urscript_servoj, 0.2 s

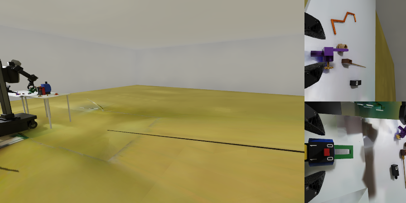R joints -48 -28 70 -120 -36 73 17, 326 70 136, 7 49 -87, 99 -10 2, 77. L joints 51 31 1 -88 37 -33 17, 211 508 40, 85 35 -39, 34 -94 -11, 51. Camera -1644 -3842 562, 90 38 -21, 39 -92 0
servoj([-0.8364, -0.4846, 1.2207, -2.1006, -0.6205, 1.2780, 0.3027]) # right
rq_move(41) # right
servoj([0.8931, 0.5475, 0.0144, -1.5305, 0.6408, -0.5829, 0.2941]) # left
rq_move(114) # left

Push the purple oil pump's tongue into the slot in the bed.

servoj([-0.8263, -0.4598, 1.2527, -2.0472, -0.5946, 1.2395, 0.3011]) # right
rq_move(40) # right
servoj([0.8248, 0.5538, 0.0058, -1.4843, 0.6583, -0.5584, 0.2717]) # left
rq_move(118) # left
